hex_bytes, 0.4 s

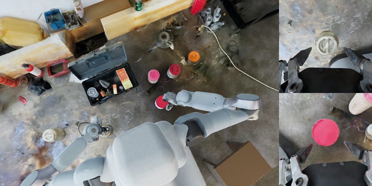R 223 1340 206, -20 98 7, 35 0 94, 101. L -270 1280 -16, 0 100 0, 99 0 17, 101. Camera 1476, 0 98 20, 100 0 0

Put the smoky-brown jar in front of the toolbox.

8008008008008008000007BD7EE8C28008007FF000
